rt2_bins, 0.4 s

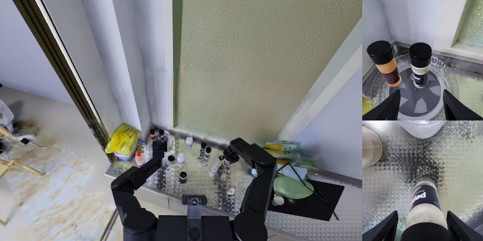R 518 -310 66, -4 6 -100, 92 40 -1, 56. L 638 186 130, 92 -1 -40, 0 -100 1, 50. Camera -110 68 1275, 64 -2 -77, 0 -100 3

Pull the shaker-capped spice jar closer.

0 128 128 127 130 128 128 141 128 128 128 128 128 128 124
